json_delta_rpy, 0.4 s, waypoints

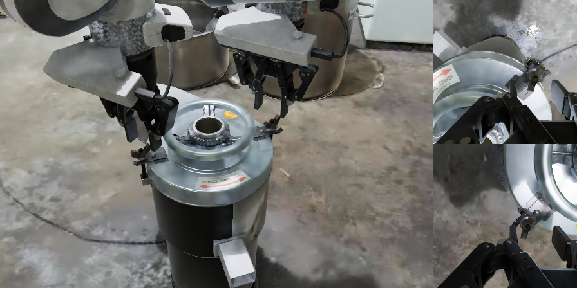R 450 -139 2, -1 0 -100, 58 82 -1, 45. L 394 77 -6, -1 -2 -100, 58 82 -2, 44. Camera -130 -3 428, 75 -5 -66, -8 -100 -1

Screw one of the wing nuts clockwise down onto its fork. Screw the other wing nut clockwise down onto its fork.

{"right": {"position": {"x": -1.4, "y": -4.9, "z": 1.3}, "rotation": {"roll": 0.3, "pitch": -0.4, "yaw": 56.6}}, "left": {"position": {"x": -2.0, "y": 9.3, "z": 8.3}, "rotation": {"roll": 1.3, "pitch": -0.5, "yaw": 56.5}}}
